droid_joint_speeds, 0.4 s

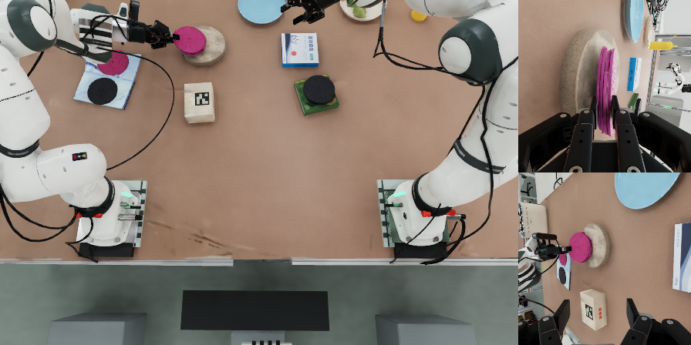R joints 27 24 -1 -104 67 132 -20, 584 -88 243, 1 77 -64, -1 -64 -77, 70. L joints 16 46 -15 -104 -72 121 53, 633 336 74, 11 -90 -41, 6 -41 91, 19. Camera -230 13 1121, 29 0 -96, 0 -100 0

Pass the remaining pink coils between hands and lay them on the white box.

[0.00, 0.00, 0.00, 0.00, 0.00, 0.00, 0.00, 0.21, 0.00, 0.00, 0.00, 0.00, 0.00, 0.00, -0.01, 1.00]
